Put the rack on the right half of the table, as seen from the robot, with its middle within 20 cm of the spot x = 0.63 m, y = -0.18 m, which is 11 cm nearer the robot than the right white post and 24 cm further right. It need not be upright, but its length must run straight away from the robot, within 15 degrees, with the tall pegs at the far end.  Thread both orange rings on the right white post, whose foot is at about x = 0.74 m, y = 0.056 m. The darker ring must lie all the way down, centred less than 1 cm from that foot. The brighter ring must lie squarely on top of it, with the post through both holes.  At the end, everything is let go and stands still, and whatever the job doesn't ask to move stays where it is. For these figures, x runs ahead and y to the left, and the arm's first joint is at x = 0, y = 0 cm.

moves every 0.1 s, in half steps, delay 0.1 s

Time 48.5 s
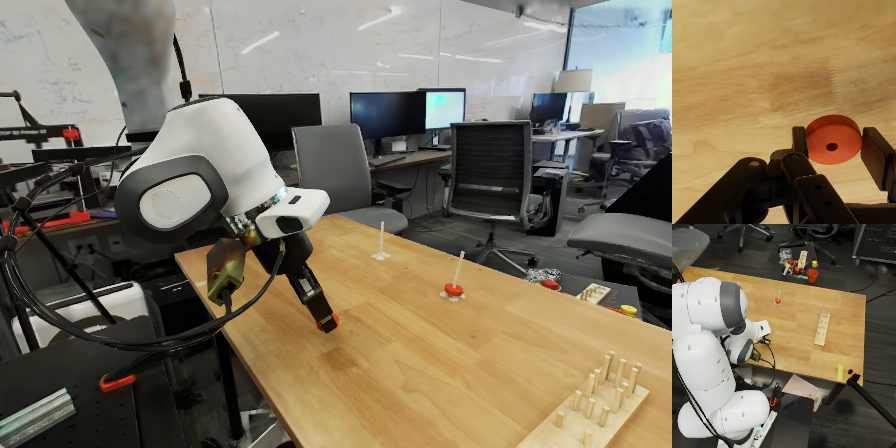C517 R495573364536592515464499593036e435422329

R568458552504494502490
R546478534
R548486538500494503490
R555492540499494501490
R571492546500494500490
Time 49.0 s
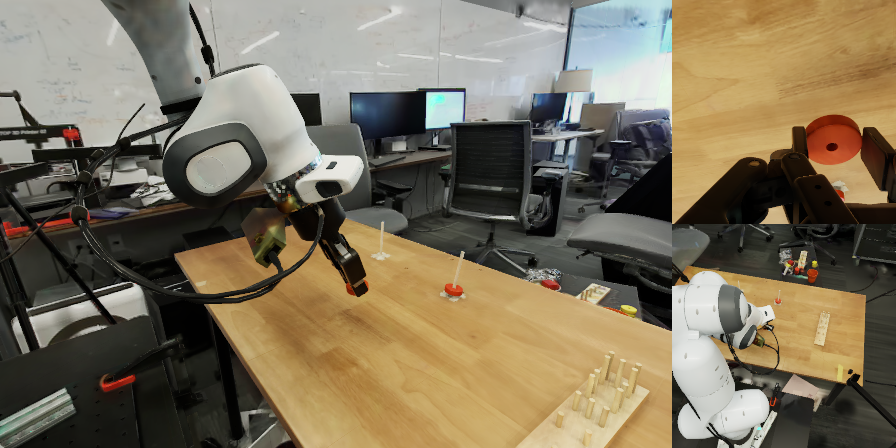C517 R507565372538591519463496593036e434420326

R556496535499494501490
R560498537499492501490
R563498540499492501490
R574494549501492501490
R555496540500492503490
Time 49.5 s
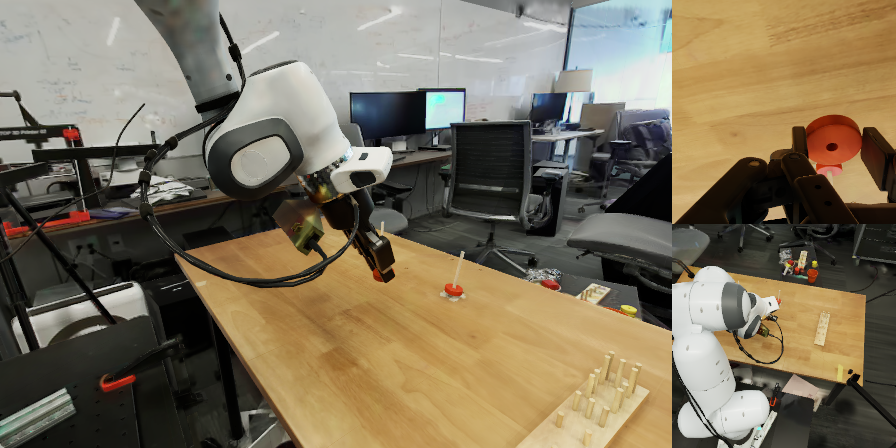C517 R519562379540589521462495592036e438423329

R557496543500492503490
R561496547501490501490
R569494556501490501490
R553496544499490501490
R557496545499490501490
